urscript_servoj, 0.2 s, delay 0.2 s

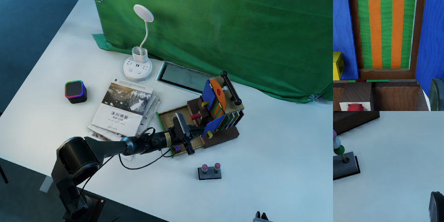R joints 9 16 -17 -4 41 5, 165 -280 162, 80 8 -60, 10 -100 0, 12. L joints -36 105 -50 28 -42 -14, 376 -28 162, 60 -77 -19, -79 -61 0, 0. Camera 31 -19 1020, 39 15 -91, 35 -94 0
servoj([0.1637, 0.2859, -0.2922, -0.0745, 0.7199, 0.0894]) # right
rq_move(225) # right
servoj([-0.6318, 1.8392, -0.8734, 0.4937, -0.7376, -0.2479]) # left
rq_move(255) # left

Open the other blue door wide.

rq_move(226) # right
servoj([-0.5652, 1.7929, -0.8185, 0.5763, -0.7649, -0.2992]) # left
